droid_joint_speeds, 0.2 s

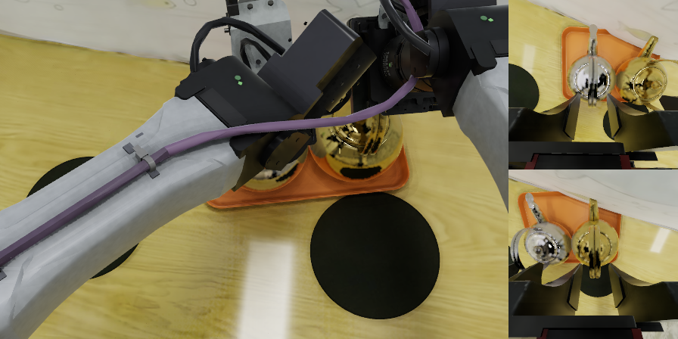R joints 12 103 92 -49 -2 1, 413 -139 169, 48 13 -87, 21 -98 -4, 46. L joints -40 108 92 -46 -30 -49, 376 -7 151, 62 12 -77, 26 -96 5, 47. Camera 100 -23 699, 37 4 -93, 10 -100 0

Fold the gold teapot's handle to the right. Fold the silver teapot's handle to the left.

[0.00, 0.00, 0.01, -0.01, 0.00, -0.02, 0.47, 0.01, -0.01, -0.02, 0.02, 0.01, 0.00, 0.47]
